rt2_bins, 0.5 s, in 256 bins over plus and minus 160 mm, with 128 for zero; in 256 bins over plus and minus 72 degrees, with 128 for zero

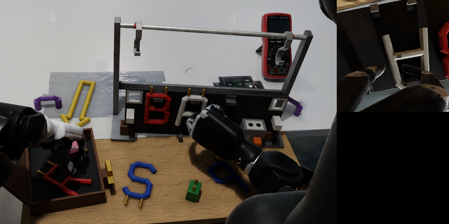R 487 -28 103, 96 -6 -26, 11 98 18, 23, tips -6 89 168, -6 137 177, -16 96 119, -34 97 119, -51 98 109. L 401 241 47, -26 -21 -94, 93 -32 -19, 23, tips -14 95 169, -15 144 176, 1 103 122, 22 107 121, 38 110 118. Camera -115 202 719, 70 -17 -70, -14 -98 10

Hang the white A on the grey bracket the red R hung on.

0 138 127 127 128 128 128 180 128 128 128 128 128 128 128 128 128 128 128 128 128 128 128 128 128 128 128 128 128 178 128 128 128 128 128 128 128 128 128 128 128 128 128 128 128
